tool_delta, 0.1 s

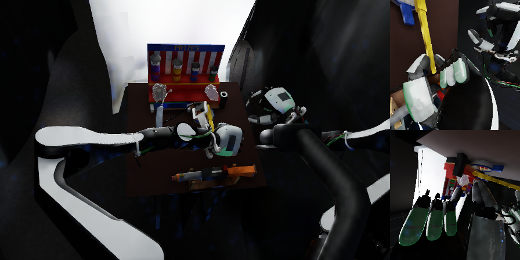R 295 701 558, -92 39 -4, 23 45 -86, 29, tips 45 100 69, 47 46 72, 21 76 6, 35 73 -11, 48 72 -25. L 169 735 448, -3 97 22, 100 2 7, 9, tips 31 -88 70, 31 -52 72, 20 -73 13, 36 -71 1, 49 -73 -16. Camera 800, 11 83 55, 99 -13 0

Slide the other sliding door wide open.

R500500500500500500504t500500500i500500500l500500500 L491498491500500502491t500500500i500500500
